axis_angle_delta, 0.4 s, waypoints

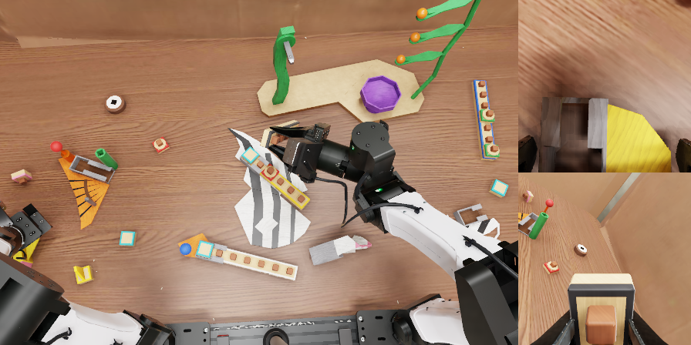R 351 2 232, 47 87 -14, 73 -30 61, 31. L 251 577 24, 38 30 -88, 62 -79 0, 88. Camera 44 46 888, 34 -2 -94, -6 -100 0

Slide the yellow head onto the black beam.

right position: 0.0 0.0 0.0; gripper: 0.0
left position: 0.0 0.0 -0.2; rotation: -0.15 -0.66 -0.74 0.5; gripper: 4.6
